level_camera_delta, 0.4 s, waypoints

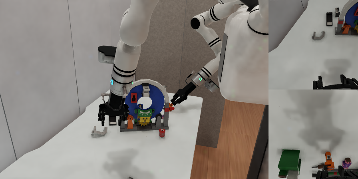R 208 459 992, -71 70 -6, 10 1 -100, 30. L -71 334 575, -22 92 33, 96 15 23, 48. Camera 515, 0 37 93, 100 0 0

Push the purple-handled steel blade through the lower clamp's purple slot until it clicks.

R514486504500501499499 L500500500500500500499
